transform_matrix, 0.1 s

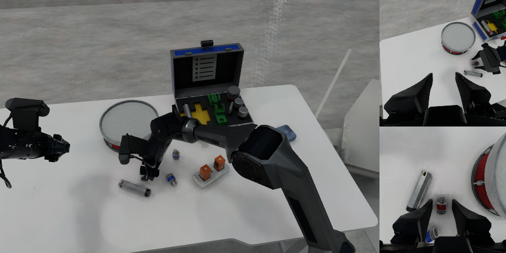R 326 93 27, 2 34 -94, 100 -8 0, 42. L 300 294 205, 56 -12 -82, -21 -98 0, 50. Camera -107 13 723, 65 -8 -76, -10 -99 2
right matrix: 0.075 0.997 0.025 0.326 0.937 -0.079 0.341 0.093 0.342 -0.002 -0.940 0.027; gripper: 0.042
left matrix: 0.799 -0.208 0.564 0.300 -0.170 -0.978 -0.120 0.294 0.577 0.000 -0.817 0.205; gripper: 0.050

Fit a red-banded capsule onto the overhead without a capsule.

right matrix: 0.077 0.997 0.020 0.326 0.937 -0.079 0.339 0.096 0.340 -0.007 -0.940 0.018
left matrix: 0.798 -0.208 0.565 0.300 -0.170 -0.978 -0.120 0.294 0.578 -0.001 -0.816 0.205; gripper: 0.051
